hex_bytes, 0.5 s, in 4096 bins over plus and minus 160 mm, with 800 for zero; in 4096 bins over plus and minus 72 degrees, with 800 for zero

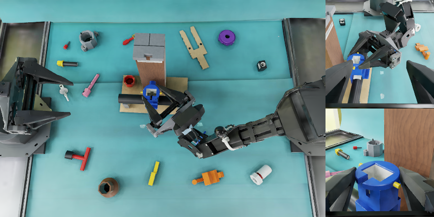R -45 656 224, -67 -5 74, 74 3 67, 46. L -213 484 156, 97 23 0, 0 0 -100, 60. Camera 784, -2 96 26, 100 2 0

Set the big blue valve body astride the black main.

7A57FB804800800800FFF8008008008008008001CF
